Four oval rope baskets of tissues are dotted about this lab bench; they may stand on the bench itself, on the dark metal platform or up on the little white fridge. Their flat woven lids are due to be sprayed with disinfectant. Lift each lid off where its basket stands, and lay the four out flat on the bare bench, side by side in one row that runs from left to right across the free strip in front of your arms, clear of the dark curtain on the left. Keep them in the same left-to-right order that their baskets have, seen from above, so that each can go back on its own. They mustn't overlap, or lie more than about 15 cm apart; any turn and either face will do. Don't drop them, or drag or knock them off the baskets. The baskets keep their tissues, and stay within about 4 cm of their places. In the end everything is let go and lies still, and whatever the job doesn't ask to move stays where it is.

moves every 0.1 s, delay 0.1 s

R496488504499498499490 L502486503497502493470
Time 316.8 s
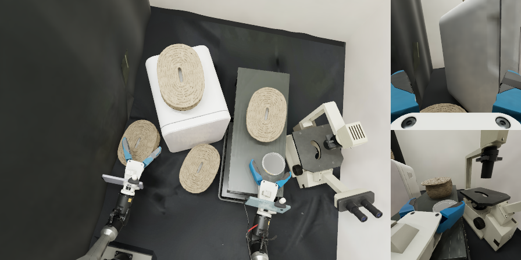C574 R584754289529499596596503471132 L453750315526490596596509475133

R492475509497497499490 L503473505493504485470
R488465516496495499485 L505459506491505479460
R486458522497494498489 L507450506492505477470
R484462526496494497485 L507449505491505477460
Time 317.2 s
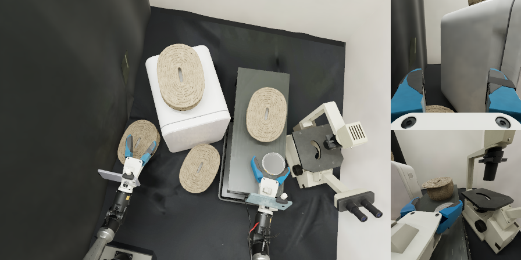C574 R582747294526504596597502474113 L454742317528495596595489472078

R484466527496494497489 L508451504490504477468
R486470526496494498495 L509453502489503477484
R487474525496495498500 L509453501489502478500
R488480526495496499500 L512453500489502477500
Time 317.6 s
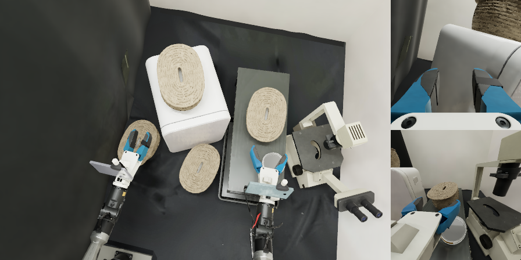C574 R578737303520508598598499480102 L456728320530500596588462473047

R488483526494496498500 L515452499490501477500
R489484527494497498500 L517453499490500477500
R489484527495497498500 L519454499490499477500
R490486527495497498500 L521456499490499476500
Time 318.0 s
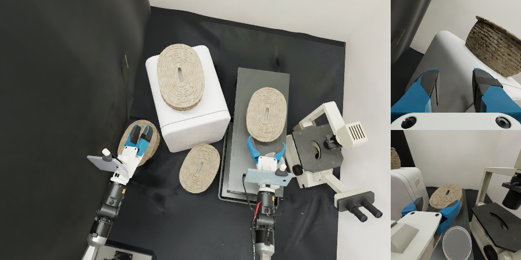C574 R575733312517515598599497484102 L461713320529504595577439479047

R491487527495498498500 L523462500490498475500
R492488528495498498500 L526468502489497474500
R492489528495499497500 L526470503490495475500
R491491529495499497500 L527472503491494476500
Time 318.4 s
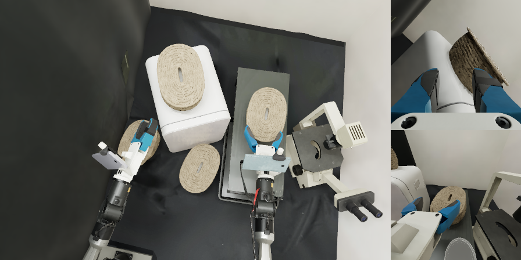C574 R572730322515520597599495486102 L469701321528507596558419489047

R491492529495499497500 L528475502492494475500
R492494529495500496500 L530480503492493475500
R492495528495501496500 L531483504492493475500
R494496525495501496500 L529488504493493476500
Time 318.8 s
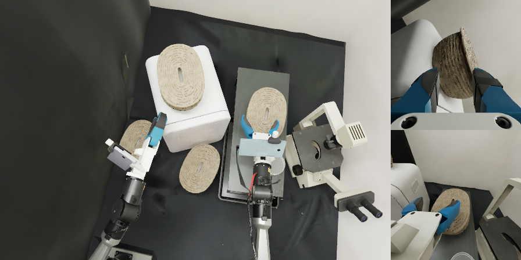C574 R569729332515526595599490487102 L480694323523509597535406501047

R495497520496502497500 L525491503495493479500
R496497516497501497500 L520493502496494482500
R498496510 L512493501498495488500
R499496507 L509493501499496491500
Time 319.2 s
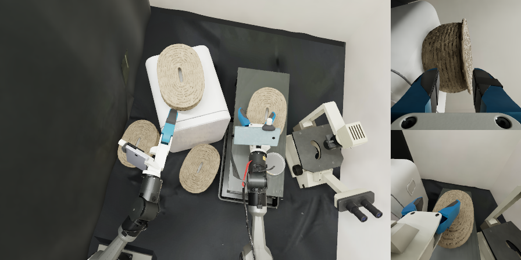C574 R567730339516531594598488487102 L489694324518511598516402508047

R499496506500501498500 L508493501499497491500
R499495506 L508493501500497491500
R498495505500501498500 L508494500500497492500
R498495505 L508494500500497492500
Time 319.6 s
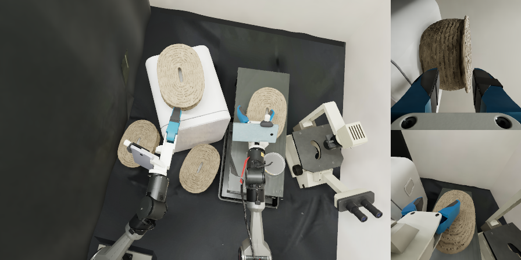C574 R567732341517532593598486486102 L492694325516511598509401510047

R499494505500501498500 L507493500500498493500
R499494505 L507493500500498493500
R500494503 L505493499500498494500
R500494501 L502494498500498495500
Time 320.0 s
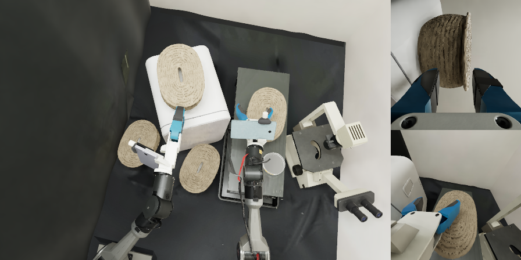C574 R566732343518532593598486486102 L495694326515511598504401511047

R501493500 L500494497500499497500
R501492499 L499493497
R501492499 L499493497
R501492499 L500494497
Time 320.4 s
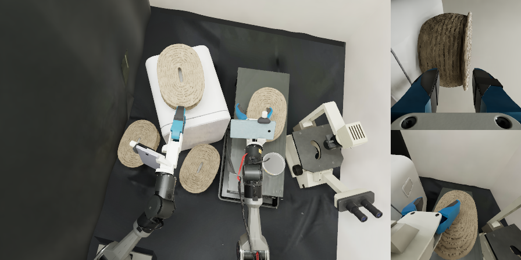C574 R566732343518533593598485486102 L495693326514511598502401511047

R501493499 L500496498
R501494499 L500497498
R500496499 L500498499
R500496499
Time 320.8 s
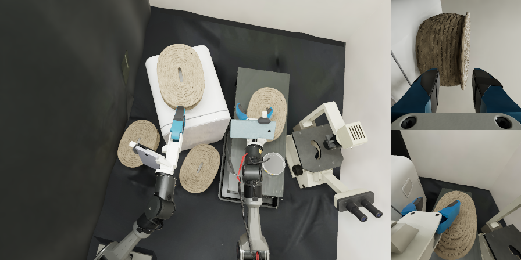C574 R566731343519532593598485486102 L495692326514511598501401511047

R500497499
R500497499
R500498499
R500498500
R500498500
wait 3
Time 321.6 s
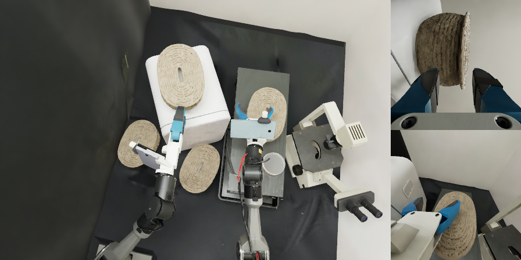C574 R567731343519532593598485486102 L495692326514511598501401511047

hold
R501515500495501501500 L501500507
R502530500491502501500 L502500514
R501537500489502502500 L502501519
R499541502489501502500 L501505521
R499535502491501502500 L500507518499500501489
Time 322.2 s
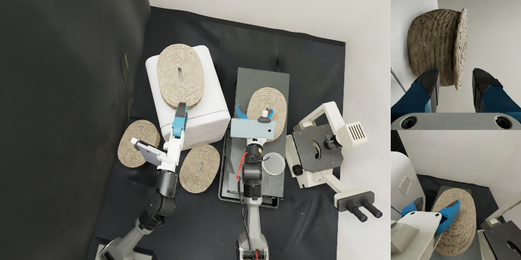C574 R567737342521539590598485484102 L496691330515510598499401510047

R498527502494500501500 L499506512499500501489
R498518502496500501500 L498504507500500501477
R497513502497500501500 L498503505500500502482
R498512502497500501460 L499503504500500501474
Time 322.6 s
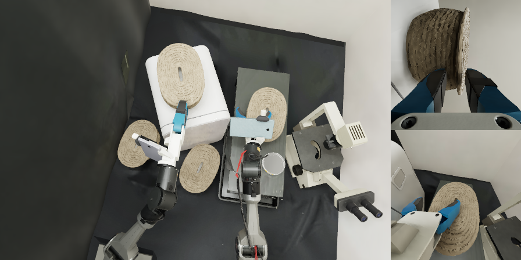C574 R567741342521543588598485484102 L496692332515510598499401511019

R498512501498499501460 L499503504500500502481
R498513501498499500462 L499504504500500501492
R498513502498499500481 L499508503499499501494
R498511501498500501485 L500507503498499501494
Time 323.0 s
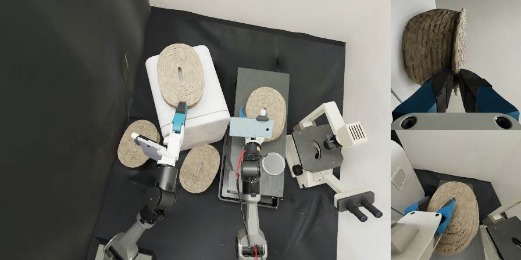C574 R567741342521543588598485484064 L496690332515509598500400509007

R499510501498500500485 L500507502498500501494
R499510501498500500485 L500506502
R499500501501499500490 L500502501501499500494
R499490500504499500490 L499496501503499500494
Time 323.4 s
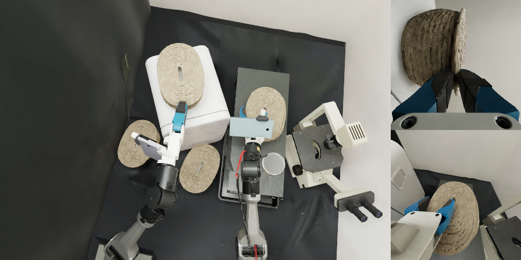C574 R567741342521542588598485485064 L496690333515509599500400509007

R500481500506499499490 L500492501504500500494
R500474499508499499490 L499489500504500500494
R500469499508499499490 L500487499505500500494
R500467499509499499490 L500486499505500500494
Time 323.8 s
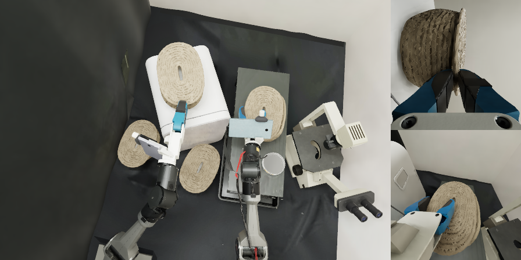C574 R566741343519540590598485486064 L496690333514507599499400507007

R502469499508500499490 L500482498506500500494
R502469499507500499490 L500478497507501500494
R503470498507500499490 L500477497508501499494
R503470498506500498490 L502478496507501499494
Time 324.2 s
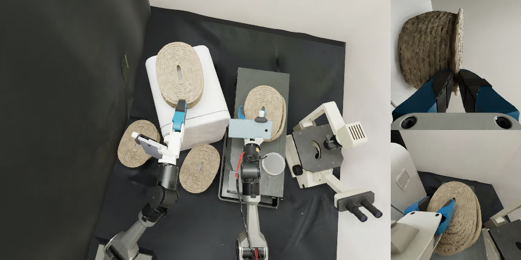C574 R565740343518539590598485487064 L496690334513505599500400505006

R503470498506500499490 L501475495507502499494
R504470498507500499490 L501473494508502499494
R503475498506500499490 L501470494509502499495
R503481499504500499490 L501469493509502498495
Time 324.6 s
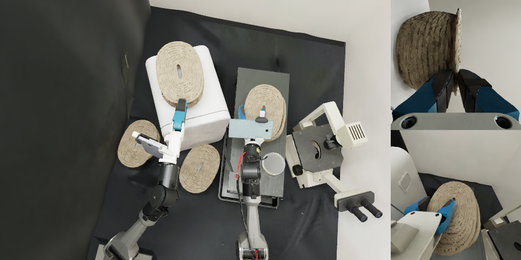C574 R565735343518536592598486486064 L496689335513502599501400502006

R503491500 L501470492508502498495
R503499500 L501471492507502498495
R503503500 L501473492506502498495
R502504500 L501473491506502498495
